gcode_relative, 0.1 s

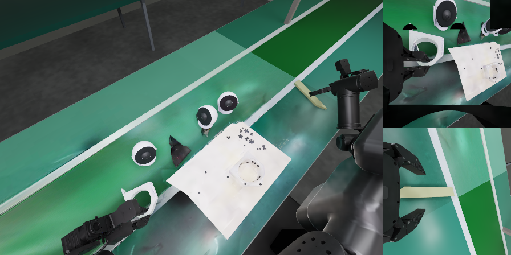R 263 -672 44, 46 -18 -87, -37 -93 0, 108. L 387 469 85, -1 -41 -91, -97 21 -9, 13. Camera 232 367 807, 39 -35 -85, -67 -75 0

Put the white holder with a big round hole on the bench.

T2 G91 G1 X-5.4 Y-1.0 Z0.7 A-0.1 B-0.2 C-1.9 S0.0
